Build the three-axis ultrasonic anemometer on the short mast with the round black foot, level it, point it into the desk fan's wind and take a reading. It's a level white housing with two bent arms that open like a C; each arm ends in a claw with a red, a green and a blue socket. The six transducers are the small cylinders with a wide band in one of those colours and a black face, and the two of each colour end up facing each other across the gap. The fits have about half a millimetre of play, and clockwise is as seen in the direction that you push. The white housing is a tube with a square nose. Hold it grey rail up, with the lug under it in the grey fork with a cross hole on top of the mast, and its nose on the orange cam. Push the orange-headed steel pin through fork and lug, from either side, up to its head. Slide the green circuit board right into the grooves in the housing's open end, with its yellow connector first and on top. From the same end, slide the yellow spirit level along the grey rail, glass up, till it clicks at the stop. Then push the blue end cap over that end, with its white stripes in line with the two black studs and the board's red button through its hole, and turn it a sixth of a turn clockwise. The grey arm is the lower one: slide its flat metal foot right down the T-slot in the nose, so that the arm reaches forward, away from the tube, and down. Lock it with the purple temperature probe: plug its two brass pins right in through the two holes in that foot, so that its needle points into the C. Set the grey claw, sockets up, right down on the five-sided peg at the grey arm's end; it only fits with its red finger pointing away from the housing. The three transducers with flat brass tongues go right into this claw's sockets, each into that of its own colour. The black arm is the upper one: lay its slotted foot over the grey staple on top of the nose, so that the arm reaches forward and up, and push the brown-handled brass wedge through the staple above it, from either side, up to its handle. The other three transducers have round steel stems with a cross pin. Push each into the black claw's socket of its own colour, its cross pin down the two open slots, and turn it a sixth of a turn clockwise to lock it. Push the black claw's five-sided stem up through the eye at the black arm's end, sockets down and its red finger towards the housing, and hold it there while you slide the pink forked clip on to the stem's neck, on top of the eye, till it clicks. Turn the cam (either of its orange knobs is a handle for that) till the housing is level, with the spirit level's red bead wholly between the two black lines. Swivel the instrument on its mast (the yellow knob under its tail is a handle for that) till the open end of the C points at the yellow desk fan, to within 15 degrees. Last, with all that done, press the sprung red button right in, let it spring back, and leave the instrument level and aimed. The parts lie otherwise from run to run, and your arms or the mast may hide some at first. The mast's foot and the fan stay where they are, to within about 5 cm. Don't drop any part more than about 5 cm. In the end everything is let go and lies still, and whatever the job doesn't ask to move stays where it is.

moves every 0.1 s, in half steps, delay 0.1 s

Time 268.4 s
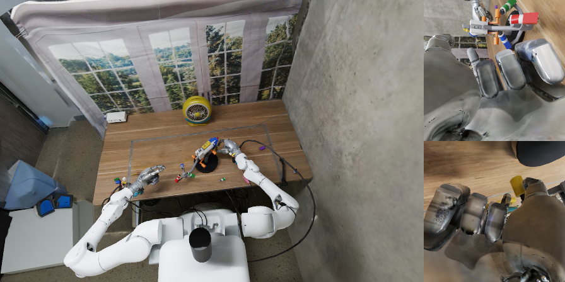C557 R507830452434574516475499403029e590777332 L426795396597479514507574567026e366750273

R486512503
R492506502502500500469
R496502502500500500469
R498500500500500500484
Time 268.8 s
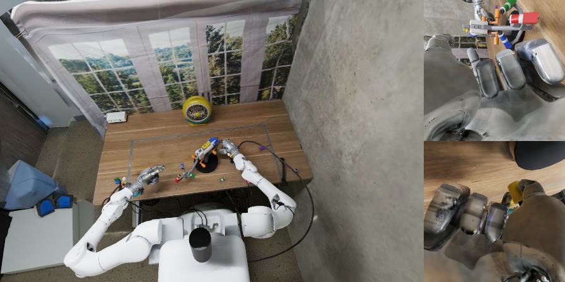C557 R505832453434573516475499403018e588778333 L426795396597479514507574567026e366750273

R498500500500500500484
R498500500500500500484
R506500492
R515500483
R520500475
R520500473
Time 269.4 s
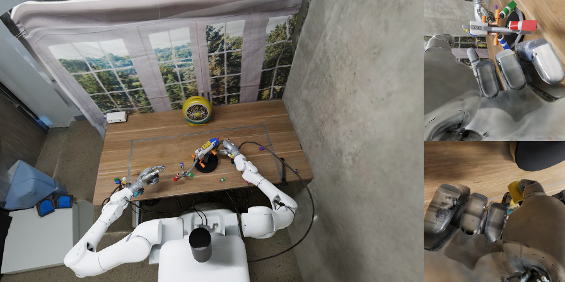C557 R506832451434574517475500403018e589778331 L426795396597479514507574567026e366750273

R518500471
R516500469
R514500469
R512500469
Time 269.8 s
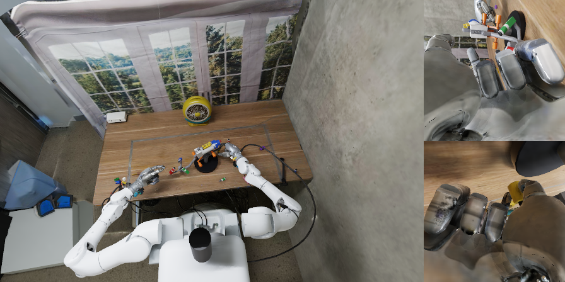C557 R509832446434574517475500403018e593776327 L426795396597479514507574567026e366750273

R510500467
R508500466
R506500466
R504500466
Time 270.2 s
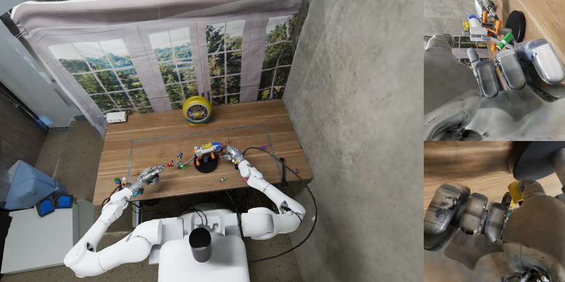C557 R512832441434574517475500403018e596775323 L426795396597479514507574567026e366750273

R502500466
R500500470
R499500476
R497500484
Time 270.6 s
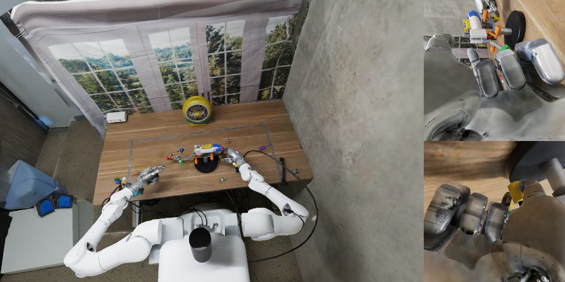C557 R512832436435574517475500403018e599773320 L426795396597479514507574567026e366750273

R497500486
R497500484
R497500480
R495500480
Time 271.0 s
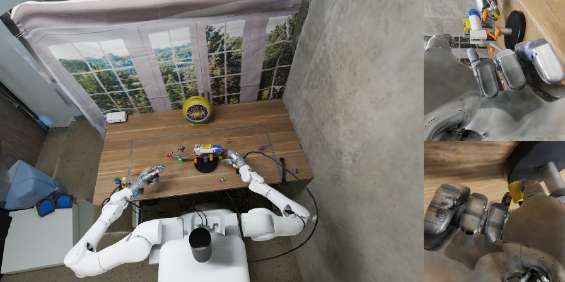C557 R512832433435574517475500403018e599773318 L426795396597479514507574567026e366750273

R497500486
R496500492
R496500494
R496500494
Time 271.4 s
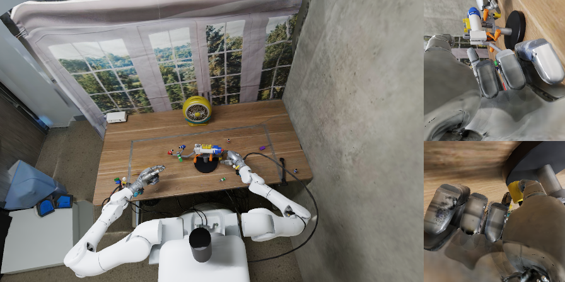C557 R512832432435574517475500403018e600773317 L426795396597479514507574567026e366750273

R496500494
R496500494
R496500496
hold
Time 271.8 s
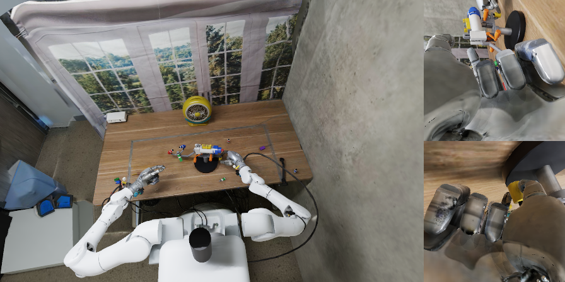C557 R512832432435574517475500403018e600772317 L426795396597479514507574567026e366750273

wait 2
R498500498500498502516
R498500498500498500516
R500500500500500500514
R504500504
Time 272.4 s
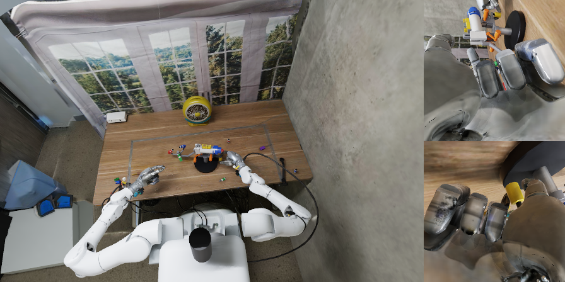C557 R511832431434573516476499403028e600772317 L426795396597479514507574567026e366750273

R506500504
R504500504
R504500502
R512490501
R520480497
R532466496
